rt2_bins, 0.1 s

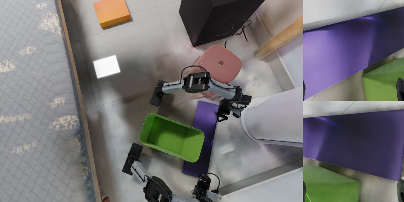R 458 -192 221, 18 50 -85, 14 -87 -48, 98. L 459 245 217, 21 -50 -84, -14 -87 48, 98. Camera 47 -11 1180, -7 18 -98, 93 36 0

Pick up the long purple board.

0 124 128 125 128 130 128 0 124 128 126 128 130 128 0
